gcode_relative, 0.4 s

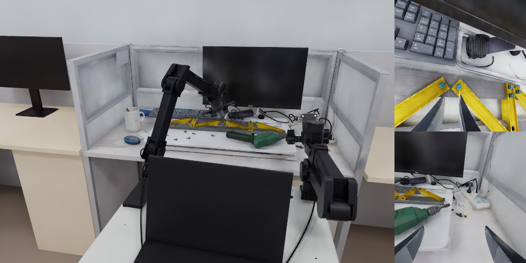R 243 -293 111, 99 2 -11, 3 -99 11, 88. L 508 100 58, 65 -16 -74, 19 -91 36, 21. Camera -964 -97 593, 90 20 -39, 22 -98 1

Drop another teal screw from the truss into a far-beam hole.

T2 G91 G1 X-14.6 Y-12.3 Z5.3 A-9.0 B9.1 C9.9 S21.6
